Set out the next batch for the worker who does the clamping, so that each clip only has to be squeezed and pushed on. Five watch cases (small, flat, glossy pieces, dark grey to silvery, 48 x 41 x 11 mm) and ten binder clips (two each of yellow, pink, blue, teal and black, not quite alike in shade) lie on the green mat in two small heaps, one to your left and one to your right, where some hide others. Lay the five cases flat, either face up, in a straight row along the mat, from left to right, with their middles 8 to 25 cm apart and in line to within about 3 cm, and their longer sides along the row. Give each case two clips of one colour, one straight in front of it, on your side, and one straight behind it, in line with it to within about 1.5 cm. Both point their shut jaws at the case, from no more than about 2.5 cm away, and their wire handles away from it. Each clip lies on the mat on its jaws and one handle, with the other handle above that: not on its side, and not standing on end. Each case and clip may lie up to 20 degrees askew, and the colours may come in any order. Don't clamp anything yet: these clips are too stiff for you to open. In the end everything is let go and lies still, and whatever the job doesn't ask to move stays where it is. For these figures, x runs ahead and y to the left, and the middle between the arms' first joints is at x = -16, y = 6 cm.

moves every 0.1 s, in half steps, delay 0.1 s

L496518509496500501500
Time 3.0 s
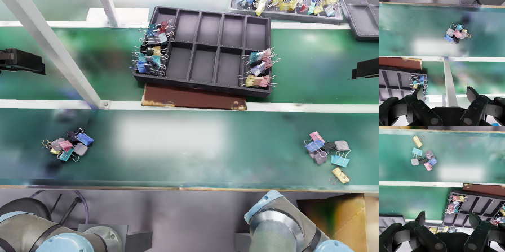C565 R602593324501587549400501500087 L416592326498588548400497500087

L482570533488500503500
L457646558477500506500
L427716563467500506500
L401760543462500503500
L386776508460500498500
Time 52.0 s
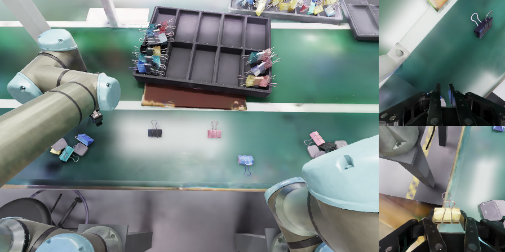C565 R633685282480598494476501597052 L418674333497598482571490431019

L433512469514468507500
L482500492505492503500
hold
hold
hold
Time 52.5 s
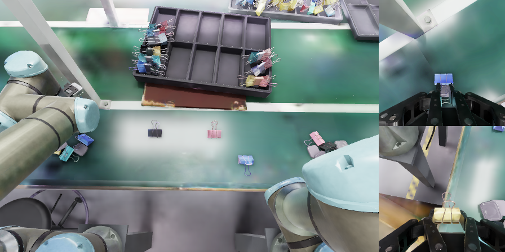C565 R633685282480598494476501597052 L405677327495599491585500447019

hold
R499500502
R495500512500496500490
R486498526501490498490
R478498543501482498490
R467496558502478500490
R455496569500474500490
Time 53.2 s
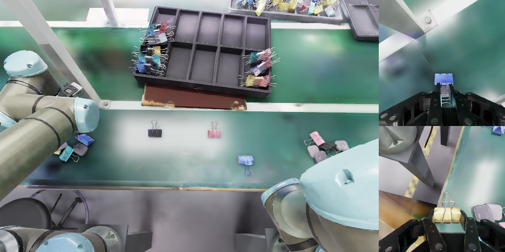C565 R629684288482598493467500594052 L405677327495599491585500447019

R441496579500470500490
R427496586500466498490
R412496592500462500490
R395498592502460500490
R376500591502458500490
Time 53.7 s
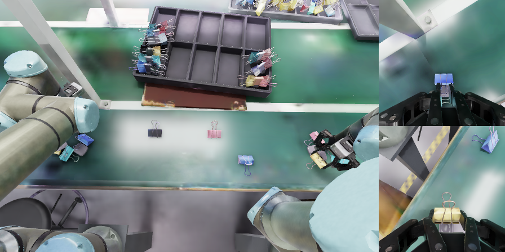C565 R615683306484598489446500584052 L405677327495599491585500447019

R360500584502458500490
R344500576500456500490
R330502563500454500490
R319504549502454500490
R310506533502454501490
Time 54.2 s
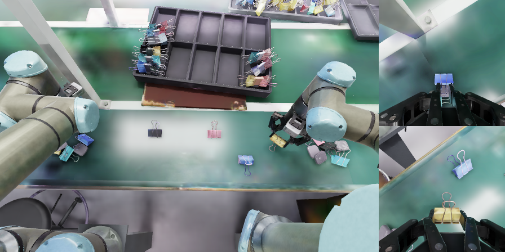C565 R581684323489598486420500561052 L405677327495599491585500447019

R306506515500456502490
R305508497500456500490
R309508479500458500490
R320510464500460500490
R332510453500464502490
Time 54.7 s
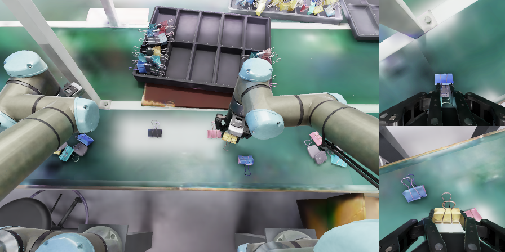C565 R538685324494598483405499530052 L405677327495599491585500447019

R348510445500466500490
R366510441500470502490
R387508444500474500490
R411508450500480500490
R435504461500486500490
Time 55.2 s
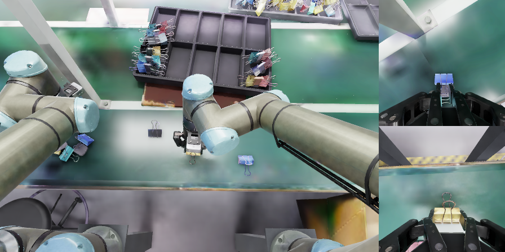C565 R506687312497598483400498506052 L405677327495599491585500447019

R463504474500492500490
R483502490
hold
hold
hold
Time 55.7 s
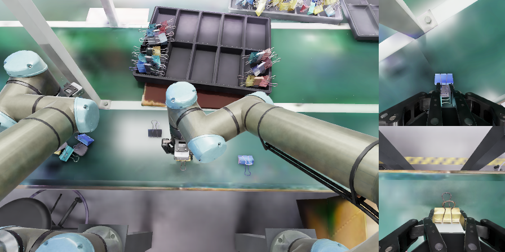C565 R499688308498598482400498501052 L405677327495599491585500447019

hold
R502504500 L500512500498500500540
R502506500 L500522498498500500540
R502510500 L499532496498500500540
R501510498 L500532494500500500533
R501508498 L499524496498500500521
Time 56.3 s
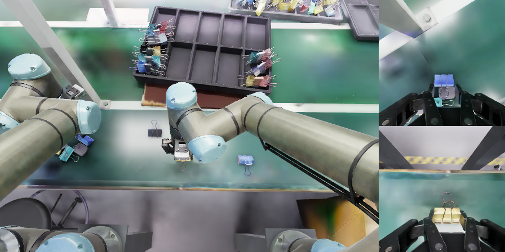C565 R499689308498598483400498501052 L405680327495599491585500447051

R501506498 L500520498498500500509
R502508500 L500520498
R502508500 L500522498
R501508498 L499522496
R501506498 L500520498
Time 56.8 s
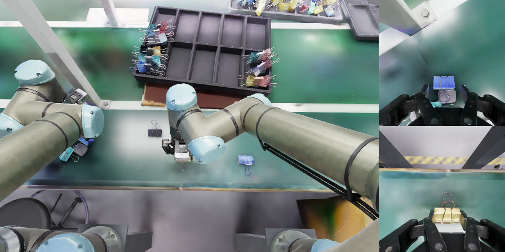C565 R499690308498598483400498501052 L405685327494599490585500447066

R501506498 L499518496
R501506498 L499516496
R501506498 L497514497
R501506498 L498514499
R502504500 L497514497
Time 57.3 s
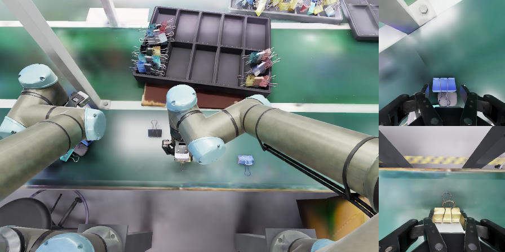C565 R499691308498598483400498501052 L404688326494599490585500447066

R501504498 L499514496
R501504498 L499512496
R501504498 L500510498
R502504500 L500508498
L500508498
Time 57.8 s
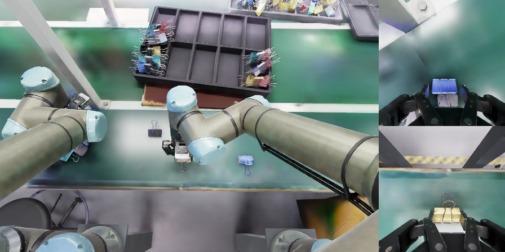C565 R499692308498598483400498501052 L404690326494599490585500447066

L500508498
R500502500 L498508499
L498508499
R500504500 L499508496
L499508496
